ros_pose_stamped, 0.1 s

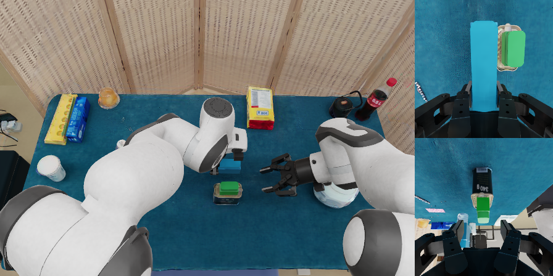R 388 -152 173, -5 82 -57, -100 -6 1, 54. L 430 17 176, 0 -1 -100, -100 -3 0, 29. Camera 7 41 1109, 49 0 -87, 4 -100 2
right_pose: {position: {x: 0.3878, y: -0.1516, z: 0.1732}, orientation: {x: -0.643, y: 0.610, z: 0.340, w: 0.315}}
right_gripper: {position: 0.0535}
left_pose: {position: {x: 0.4298, y: 0.0174, z: 0.1757}, orientation: {x: 0.719, y: -0.695, z: 0.002, w: 0.003}}
left_gripper: {position: 0.0289}

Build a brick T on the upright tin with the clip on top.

left_pose: {position: {x: 0.4204, y: 0.0128, z: 0.1769}, orientation: {x: 0.718, y: -0.696, z: 0.004, w: 0.002}}
left_gripper: {position: 0.0000}
